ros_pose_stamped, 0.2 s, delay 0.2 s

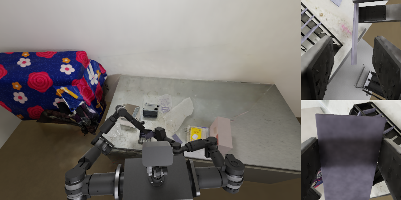R 389 -30 139, 60 42 -68, -65 -23 -72, 46. L 397 47 178, -26 -59 -76, -69 -44 58, 31. Camera -113 35 1246, 62 -4 -79, -5 -100 0
right_pose: {position: {x: 0.3895, y: -0.0302, z: 0.1386}, orientation: {x: -0.769, y: 0.498, z: -0.149, w: 0.372}}
right_gripper: {position: 0.0461}
left_pose: {position: {x: 0.3967, y: 0.0470, z: 0.1779}, orientation: {x: 0.847, y: -0.404, z: 0.009, w: 0.345}}
left_gripper: {position: 0.0313}

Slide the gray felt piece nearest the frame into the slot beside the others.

right_pose: {position: {x: 0.3919, y: -0.0269, z: 0.1468}, orientation: {x: -0.817, y: 0.388, z: -0.163, w: 0.394}}
right_gripper: {position: 0.0398}
left_pose: {position: {x: 0.3988, y: 0.0416, z: 0.1843}, orientation: {x: 0.861, y: -0.359, z: -0.002, w: 0.361}}
left_gripper: {position: 0.0304}
